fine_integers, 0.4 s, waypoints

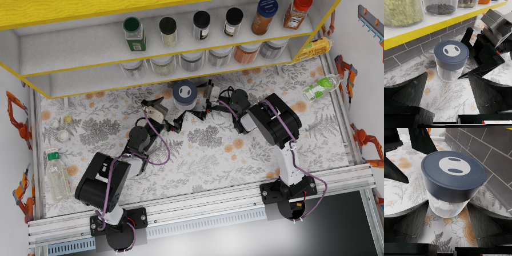R 390 -23 31, 39 92 -4, 92 -38 13, 85. L 360 49 89, 72 -69 -5, -69 -73 4, 94. Camera 36 42 1130, 22 -4 -98, -18 -98 0
38953,-2269,3115,-14934,-11326,-15563,8504,36002,4881,8899,18268,-6831,17133,9378

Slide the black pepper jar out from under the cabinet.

38948,-2270,3124,-14933,-11326,-15564,7160,35434,4557,7822,18539,-6786,16641,9396
